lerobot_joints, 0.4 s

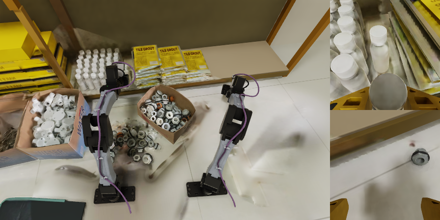R joints -25 127 97 -9 -1 -4, 551 -484 107, 71 -32 -63, -37 -93 5, 70. L joints -3 119 101 -11 4 2, 609 191 214, 87 -11 -48, -13 -99 0, 26. Camera -152 -10 968, 56 -4 -83, -6 -100 0
{"right_j1.pos": -25.0, "right_j2.pos": 127.1, "right_j3.pos": 97.1, "right_j4.pos": -9.0, "right_j5.pos": -0.7, "right_j6.pos": -4.3, "right_grip.pos": 75, "left_j1.pos": -2.5, "left_j2.pos": 119.0, "left_j3.pos": 101.3, "left_j4.pos": -10.8, "left_j5.pos": 4.3, "left_j6.pos": 2.3, "left_grip.pos": 28}

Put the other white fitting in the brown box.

{"right_j1.pos": -31.3, "right_j2.pos": 143.1, "right_j3.pos": 111.6, "right_j4.pos": -1.3, "right_j5.pos": -1.2, "right_j6.pos": -1.5, "right_grip.pos": 79, "left_j1.pos": -2.5, "left_j2.pos": 119.0, "left_j3.pos": 101.3, "left_j4.pos": -10.8, "left_j5.pos": 4.3, "left_j6.pos": 2.3, "left_grip.pos": 0}
